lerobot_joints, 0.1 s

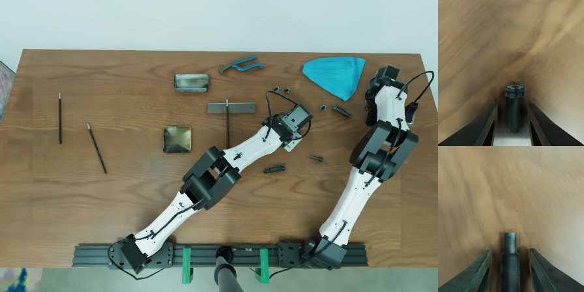R joints -26 152 130 -59 35 84, 440 -570 16, -13 -56 -82, -93 35 -9, 36. L joints -52 150 124 -36 -3 -5, 397 -220 15, 36 -34 -87, -70 -72 0, 31. Camera 33 34 909, 34 -2 -94, 0 -100 2
{"right_j1.pos": -25.5, "right_j2.pos": 152.2, "right_j3.pos": 130.1, "right_j4.pos": -59.1, "right_j5.pos": 34.6, "right_j6.pos": 83.5, "right_grip.pos": 40, "left_j1.pos": -51.8, "left_j2.pos": 149.6, "left_j3.pos": 124.2, "left_j4.pos": -35.8, "left_j5.pos": -2.6, "left_j6.pos": -5.0, "left_grip.pos": 34}

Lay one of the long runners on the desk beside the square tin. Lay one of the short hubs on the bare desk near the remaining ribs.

{"right_j1.pos": -25.5, "right_j2.pos": 152.3, "right_j3.pos": 130.1, "right_j4.pos": -59.1, "right_j5.pos": 34.6, "right_j6.pos": 83.5, "right_grip.pos": 39, "left_j1.pos": -51.8, "left_j2.pos": 149.6, "left_j3.pos": 124.2, "left_j4.pos": -35.8, "left_j5.pos": -2.6, "left_j6.pos": -5.0, "left_grip.pos": 35}
